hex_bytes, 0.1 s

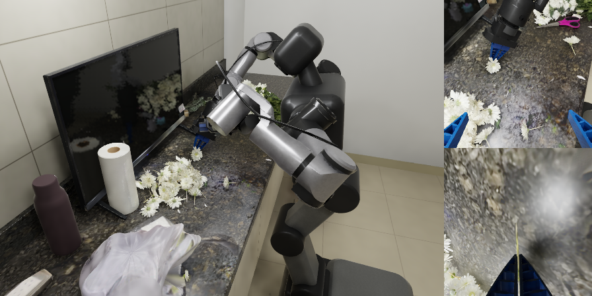R -117 696 1168, -46 79 -40, 74 59 32, 1. L 5 460 916, -10 57 81, 99 0 12, 101. Camera 720, 0 50 87, 100 0 0

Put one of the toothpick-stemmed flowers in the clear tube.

7F77BC7AF80580C7D7FEA800800800800800800000
